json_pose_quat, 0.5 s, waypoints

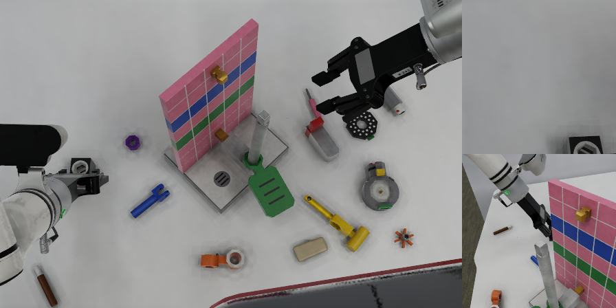R 394 -113 218, 1 74 -67, 99 -10 -10, 35. L 399 241 36, 50 -8 -86, -15 -99 0, 43. Camera 100 55 831, 35 -6 -93, -16 -99 0
{"right": {"position": [0.394, -0.113, 0.218], "rotation": [0.305, -0.689, -0.599, -0.271], "gripper": 0.035}, "left": {"position": [0.399, 0.241, 0.036], "rotation": [0.021, 0.963, -0.071, 0.260], "gripper": 0.043}}

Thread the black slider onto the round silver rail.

{"right": {"position": [0.395, -0.113, 0.217]}, "left": {"position": [0.405, 0.240, 0.026], "rotation": [0.021, 0.963, -0.072, 0.260], "gripper": 0.042}}
